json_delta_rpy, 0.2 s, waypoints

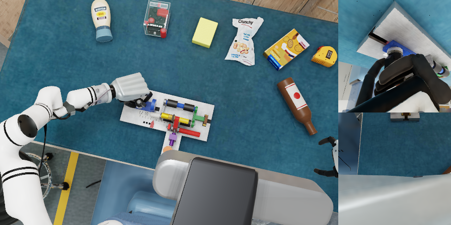R 333 -422 191, 4 57 -82, 100 -6 0, 71, tips -32 60 139, -35 144 137, -30 80 72, -46 83 67, -64 89 60. L 413 152 51, -45 -37 -81, 64 -77 0, 30, tips 34 78 134, 39 124 133, 32 81 71, 49 85 65, 65 90 57. Camera 194 1 1125, 19 4 -98, 20 -98 0

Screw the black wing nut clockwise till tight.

{"right": {"position": {"x": 0.6, "y": -0.9, "z": 0.8}, "rotation": {"roll": -0.1, "pitch": -0.1, "yaw": -0.1}, "grip": 0.78, "thumb": {"thumb_x": 0.0, "thumb_y": 0.3, "thumb_z": 0.0}, "index": {"index_x": 0.0, "index_y": -0.3, "index_z": 0.0}}, "left": {"position": {"x": 0.1, "y": -0.8, "z": 0.3}, "rotation": {"roll": -0.1, "pitch": 0.0, "yaw": 0.0}, "grip": 0.54, "thumb": {"thumb_x": 0.8, "thumb_y": -7.0, "thumb_z": 2.2}, "index": {"index_x": 0.3, "index_y": 7.2, "index_z": 1.8}, "ring": {"ring_x": 0.0, "ring_y": 0.0, "ring_z": -0.1}}}
